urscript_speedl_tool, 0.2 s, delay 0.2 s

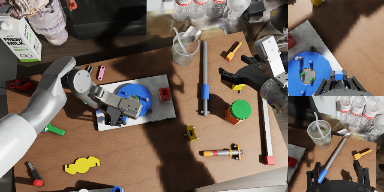R 255 816 368, -42 58 70, 87 3 50, 72. L -60 938 240, 47 86 -18, -36 0 -93, 17. Camera 1042, 0 95 32, 100 0 0

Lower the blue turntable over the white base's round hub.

speedl(in_tool([0.000, 0.000, 0.000, 0.00, 0.00, 0.00]), a=5) # right
rq_move(0) # right
speedl(in_tool([-0.020, -0.003, -0.015, -0.18, 0.02, 0.32]), a=5) # left
rq_move(249) # left
